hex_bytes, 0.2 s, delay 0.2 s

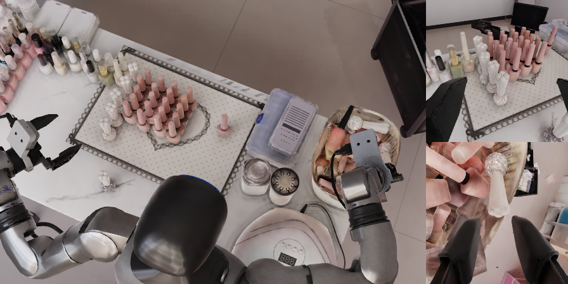R 345 1197 409, 41 80 44, 86 -50 11, 29. L -300 1160 479, 75 23 62, 64 -4 -77, 82. Camera 1320, 0 93 37, 100 0 0

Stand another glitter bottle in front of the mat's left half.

7FF7F781E7F97FA7DEA90800800800800800800000
